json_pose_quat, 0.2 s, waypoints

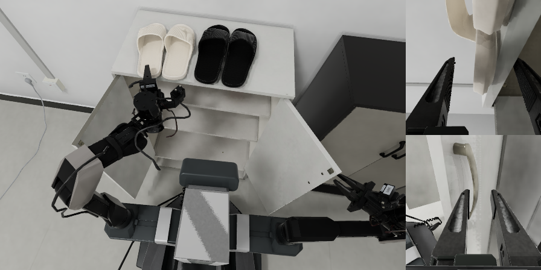R 130 -397 -106, 62 78 1, 78 -62 -1, 22. L 383 214 7, 97 25 1, 1 -1 -100, 56. Camera -113 10 576, 46 3 -89, 9 -100 2
{"right": {"position": [0.130, -0.397, -0.106], "rotation": [0.310, -0.635, -0.302, -0.640], "gripper": 0.022}, "left": {"position": [0.383, 0.214, 0.007], "rotation": [0.560, -0.558, 0.427, -0.438], "gripper": 0.056}}

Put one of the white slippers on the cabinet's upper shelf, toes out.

{"right": {"gripper": 0.024}, "left": {"position": [0.390, 0.215, -0.024], "rotation": [0.559, -0.560, 0.433, -0.432], "gripper": 0.057}}
